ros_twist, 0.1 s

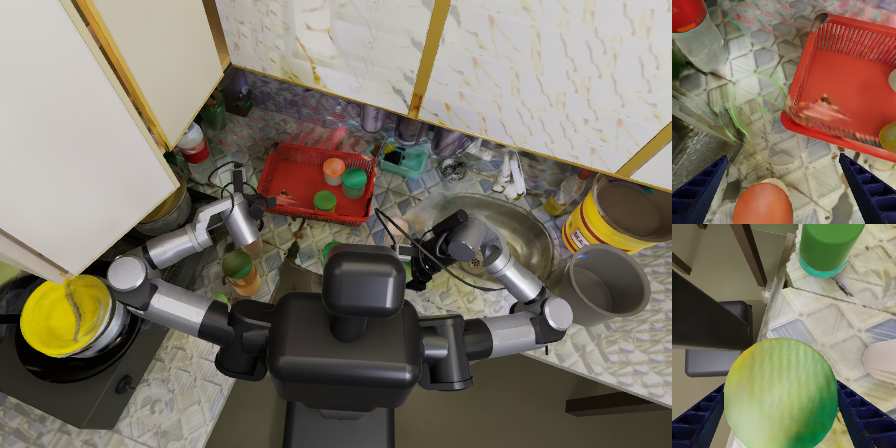R 253 -170 136, -3 49 -87, 100 -2 -4, 90. L 433 306 207, 67 13 -73, 20 -98 0, 102. Camera -193 20 1269, 47 1 -88, 5 -100 1

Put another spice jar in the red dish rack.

right_twist: {linear: {x: 0.008, y: 0.045, z: 0.035}, angular: {x: 0.00, y: 0.00, z: 0.00}}
right_gripper: {position: 0.049}
left_twist: {linear: {x: 0.000, y: 0.000, z: 0.000}, angular: {x: 0.00, y: 0.00, z: 0.00}}
left_gripper: {position: 0.103}
